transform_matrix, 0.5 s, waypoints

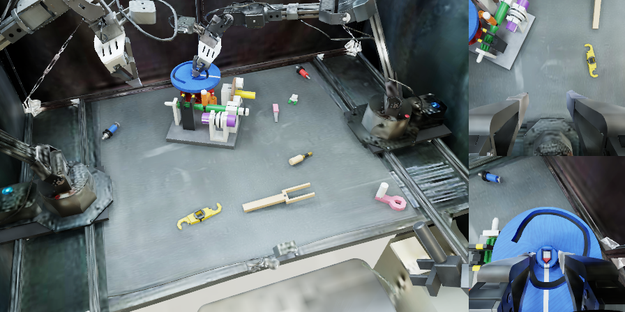R 283 55 152, 23 47 -85, 90 -44 0, 28. L 19 237 351, 0 -38 -93, -100 0 0, 39. Camera -712 228 864, 64 -19 -74, -29 -96 0
right matrix: 0.380 0.897 0.228 0.283 0.764 -0.443 0.470 0.055 0.522 -0.005 -0.853 0.152; gripper: 0.028
left matrix: 0.001 -1.000 -0.002 0.019 -0.926 0.000 -0.377 0.237 0.377 0.002 -0.926 0.351; gripper: 0.039

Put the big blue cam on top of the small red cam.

right matrix: 0.380 0.897 0.228 0.283 0.764 -0.443 0.470 0.054 0.522 -0.005 -0.853 0.149; gripper: 0.020
left matrix: 0.002 -1.000 -0.002 0.019 -0.927 -0.001 -0.376 0.237 0.376 0.002 -0.927 0.351
